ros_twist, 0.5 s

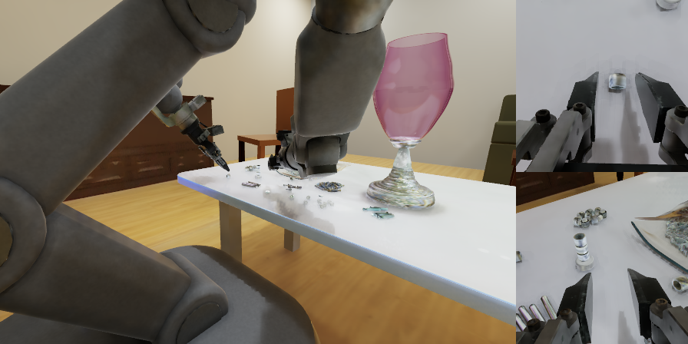R 267 42 58, 47 81 -34, 87 -50 0, 30. L 204 214 37, 59 -17 -79, -27 -96 1, 29. Camera -287 -452 217, 68 70 -23, 72 -70 0

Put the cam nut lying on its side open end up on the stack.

right_twist: {linear: {x: 0.000, y: 0.000, z: 0.000}, angular: {x: 0.00, y: 0.00, z: 0.00}}
right_gripper: {position: 0.029}
left_twist: {linear: {x: -0.012, y: -0.002, z: 0.000}, angular: {x: -0.19, y: -0.69, z: 0.00}}
left_gripper: {position: 0.029}
